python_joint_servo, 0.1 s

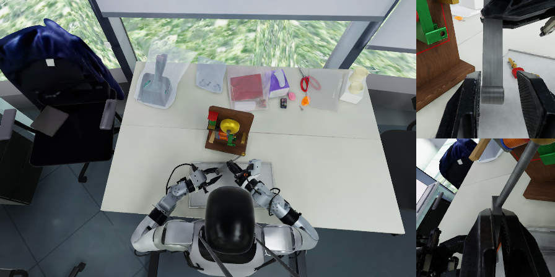R joints -15 -43 28 -42 87 11 -21, 266 -13 150, 72 67 -19, 39 -61 -69, 6. L joints -1 47 -18 -28 -32 3 -26, 238 31 116, 49 -86 -10, -87 -49 -5, 28. Camera -33 51 1038, 41 2 -91, 4 -100 -1
right.servo_j([-0.262, -0.758, 0.496, -0.731, 1.514, 0.192, -0.370])
right.gripper.move(0.006)
left.servo_j([-0.011, 0.827, -0.308, -0.485, -0.562, 0.047, -0.445])
left.gripper.move(0.028)

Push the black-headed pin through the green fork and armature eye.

right.gripper.move(0.000)
left.servo_j([0.033, 0.914, -0.228, -0.424, -0.611, -0.015, -0.569])
left.gripper.move(0.029)
